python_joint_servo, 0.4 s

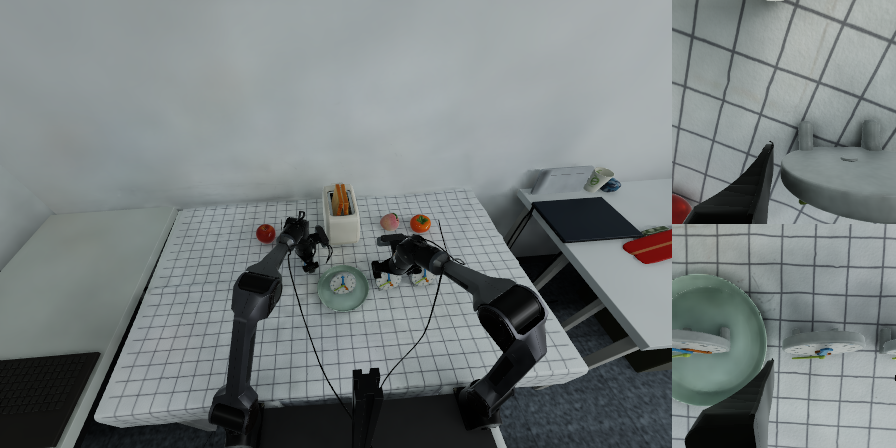R joints 26 99 -71 -7 49 28, 356 -142 110, 28 5 -96, 7 -100 -3, 99. L joints -17 133 -112 0 64 51, 481 146 37, 14 -2 -99, -93 -35 -12, 98. Camera -112 53 874, 67 -2 -74, -6 -100 -2
right.servo_j([0.447, 1.723, -1.237, -0.114, 0.848, 0.486])
right.gripper.move(0.099)
left.servo_j([-0.304, 2.319, -1.963, 0.006, 1.120, 0.894])
left.gripper.move(0.098)

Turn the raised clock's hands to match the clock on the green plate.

right.servo_j([0.447, 1.719, -1.235, -0.109, 0.851, 0.483])
right.gripper.move(0.100)
left.servo_j([-0.304, 2.319, -1.963, 0.006, 1.115, 0.894])
left.gripper.move(0.097)
